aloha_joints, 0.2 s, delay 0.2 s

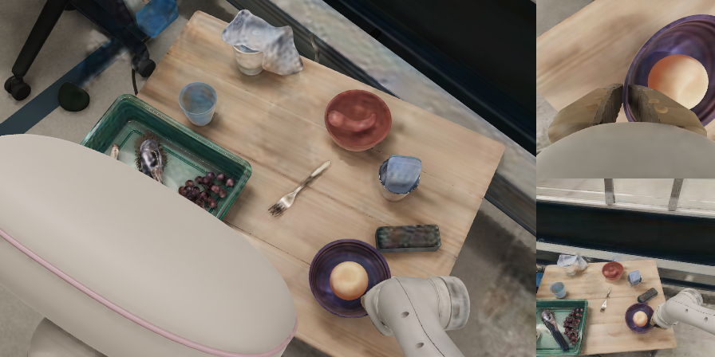R joints -38 37 56 108 -29 45 -117, 395 -185 75, 13 22 -97, 49 83 26, 5. Camera 39 -147 1310, 38 19 -91, 45 -89 0
[-0.663, 0.652, 0.984, 1.877, -0.502, 0.780, -2.050, 0.04]

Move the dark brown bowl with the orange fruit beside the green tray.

[-0.290, 0.647, 1.002, 1.914, -0.502, 0.764, -2.079, 0.00]
